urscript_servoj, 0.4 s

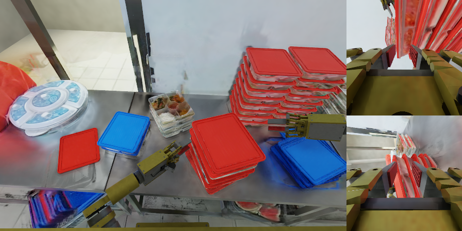R joints -108 21 -95 94 -39 55 -9, 464 -400 287, 38 83 -41, -17 -37 -91, 32. L joints -68 -89 153 -113 41 19 68, 391 -53 261, 63 -77 -12, -8 9 -99, 32. Torso joints 359. Base. Head 0 49. Camera 64 0 810, 65 -1 -76, -1 -100 0
servoj([-1.8774, 0.3699, -1.6591, 1.6428, -0.6748, 0.9530, -0.1543]) # right
rq_move(157) # right
servoj([-1.1947, -1.5537, 2.6688, -1.9709, 0.7084, 0.3346, 1.1952]) # left
rq_move(157) # left
set_torso([0.359])
set_base([0.000, 0.000, 0.0000])
set_head([-0.0004, 0.8592])

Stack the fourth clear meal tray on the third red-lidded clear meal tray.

halt
